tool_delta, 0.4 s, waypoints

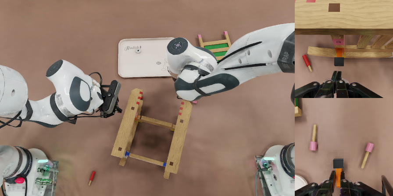R 136 1000 427, 15 99 0, 4 -1 -100, 10. L -146 938 292, 45 88 -13, -27 0 -96, 0. Camera 1034, -2 94 35, 100 2 0

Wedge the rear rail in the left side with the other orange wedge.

R490493510501498503490 L500500501499499500500
